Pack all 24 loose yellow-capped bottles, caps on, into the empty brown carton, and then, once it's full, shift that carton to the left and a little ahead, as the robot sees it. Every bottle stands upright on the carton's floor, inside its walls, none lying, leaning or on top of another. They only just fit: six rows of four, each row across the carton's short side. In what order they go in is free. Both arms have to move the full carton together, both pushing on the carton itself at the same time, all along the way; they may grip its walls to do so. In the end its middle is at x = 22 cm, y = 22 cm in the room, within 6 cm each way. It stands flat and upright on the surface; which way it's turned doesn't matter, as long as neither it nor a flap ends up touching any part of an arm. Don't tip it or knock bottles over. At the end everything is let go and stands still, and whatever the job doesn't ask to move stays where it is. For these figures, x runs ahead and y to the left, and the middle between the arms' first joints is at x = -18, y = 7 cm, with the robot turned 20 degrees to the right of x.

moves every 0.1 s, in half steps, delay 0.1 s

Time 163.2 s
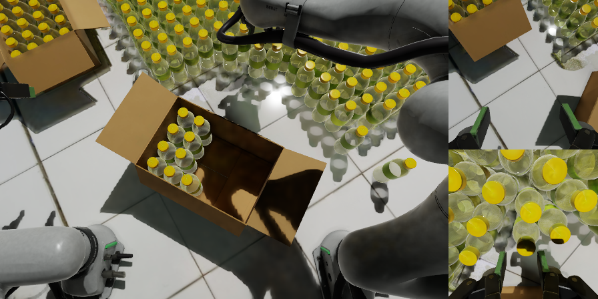C574 R519685389498600503587503451045e579590287 L378643324503590544600496501090e392594176

R511518491492496494500
R511518491492496494500
R511518491492496496500
R511518491492496496500
R511518491492496496500
R511518489492496496500
R511518489492496496500
R509516490492496496500
R509514490492496496500
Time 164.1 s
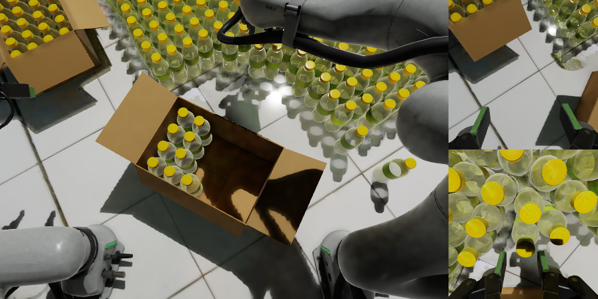C574 R520686389499600503587503451045e579590287 L378643324503590544600496501090e392594176

R507512490494496496500
R506510492494496496500
R506510492494496496500
R506510492494496496500
R506512492494496496500
R508512492494496496500
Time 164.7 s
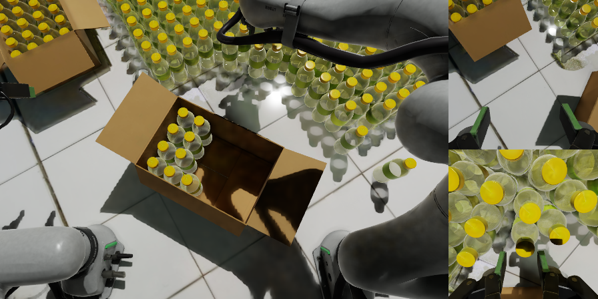C574 R520686389499600502587502452045e579590287 L378643324503590544600496501090e392594176

R506510494494498498500
R504508496
R504506496
R502506496
